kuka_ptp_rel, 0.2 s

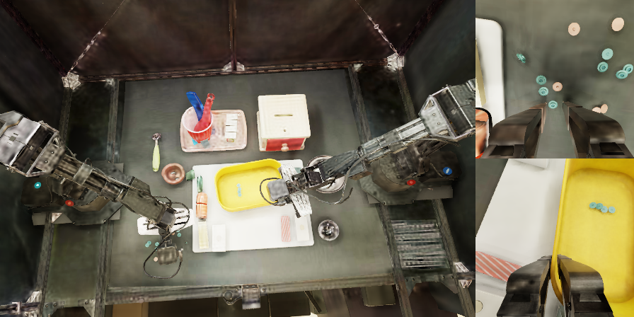R joints 10 -1 46 7 10 -11, -76 -91 51, -12 54 -83, 97 26 2, 5. L joints -27 1 43 0 47 56, -117 221 12, 1 3 -100, -12 99 3, 18. Camera -289 27 976, 36 -2 -93, -6 -100 -1

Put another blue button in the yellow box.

R: GRIP(0.0)
L: PTP_REL {A1 -0.14, A2 -0.13, A3 0.08, A4 0.31, A5 -0.26, A6 -0.30}
L: GRIP(0.0)
